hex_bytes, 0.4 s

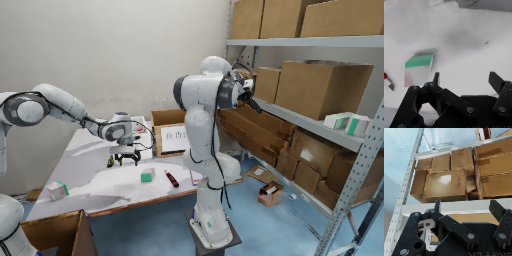R 397 373 1076, 68 73 6, -11 2 99, 88. L -388 686 949, -2 100 0, -100 -2 -1, 88. Camera 808, 0 41 91, 100 0 0

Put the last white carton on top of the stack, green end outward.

A2C8B770F7427E973C000874A5F7D17F8808672006
